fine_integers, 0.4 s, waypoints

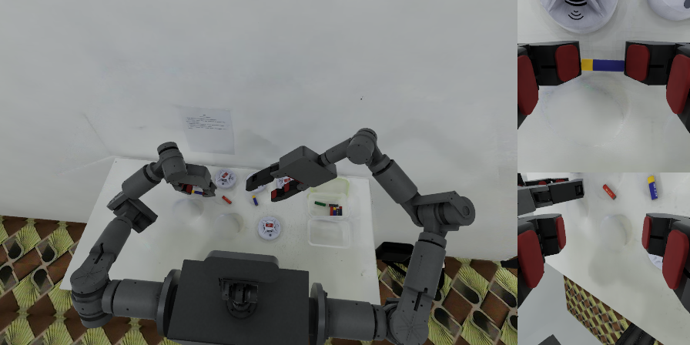R 448 -18 207, -3 64 -76, 4 -76 -64, 106. L 513 271 29, 20 -3 -98, -12 -99 1, 25. Camera -135 -40 1271, 53 4 -85, 9 -100 1
44753,-1792,20684,-24399,-647,179,10600,51340,27076,2878,31003,-1928,3201,2545

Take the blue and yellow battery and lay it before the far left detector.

44762,-1786,20679,-24400,-640,178,10592,51316,27109,2517,30975,-1937,3124,1617
